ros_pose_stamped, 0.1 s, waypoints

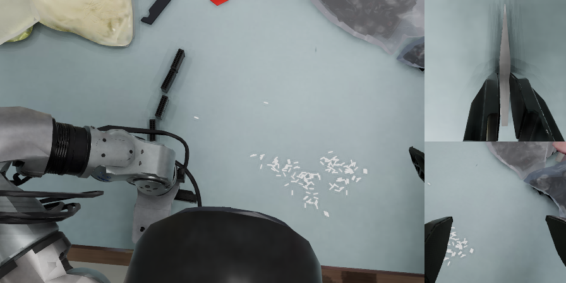R 243 -268 167, 73 34 -60, 42 -91 -1, 82. L 141 105 14, -15 0 -99, 1 100 0, 9. Camera 112 23 687, 18 2 -98, 12 -99 0
right_pose: {position: {x: 0.2432, y: -0.2676, z: 0.1667}, orientation: {x: -0.873, y: -0.192, z: -0.438, w: 0.101}}
right_gripper: {position: 0.0818}
left_pose: {position: {x: 0.1414, y: 0.1048, z: 0.0140}, orientation: {x: -0.003, y: -0.997, z: -0.001, w: 0.077}}
left_gripper: {position: 0.0092}

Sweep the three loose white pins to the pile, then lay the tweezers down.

right_pose: {position: {x: 0.2433, y: -0.2678, z: 0.1669}, orientation: {x: -0.873, y: -0.192, z: -0.438, w: 0.100}}
left_pose: {position: {x: 0.1382, y: 0.1033, z: 0.0147}, orientation: {x: -0.004, y: -0.997, z: 0.002, w: 0.082}}
left_gripper: {position: 0.0089}
